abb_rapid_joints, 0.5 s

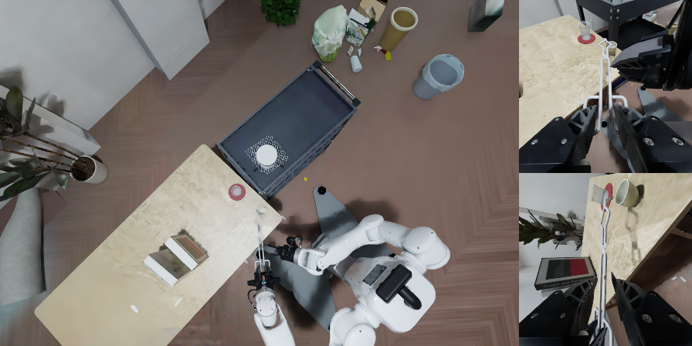R joints -71 -89 20 -95 96 -38 -42, 386 222 104, 75 46 -47, -37 -30 -88, 22. L joints 151 -20 -127 -121 -49 32 -23, 334 299 110, 48 -39 -79, -63 -78 1, 22. Camera 493 166 1544, 12 -12 -99, -71 -71 0
T_ROB_R: MoveAbsJ [-71.4,-88.5,19.6,-94.6,95.9,-37.8,-42.5], vmax, fine, tool0;
T_ROB_R: g_MoveTo 22.0;
T_ROB_L: MoveAbsJ [151.4,-20.2,-127.2,-120.5,-48.7,31.8,-23.5], vmax, fine, tool0;
T_ROB_L: g_MoveTo 22.3;

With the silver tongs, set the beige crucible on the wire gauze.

T_ROB_R: MoveAbsJ [-70.5,-90.5,20.6,-90.6,97.4,-36.7,-40.3], vmax, fine, tool0;
T_ROB_R: g_MoveTo 16.2;
T_ROB_L: g_MoveTo 0.0;
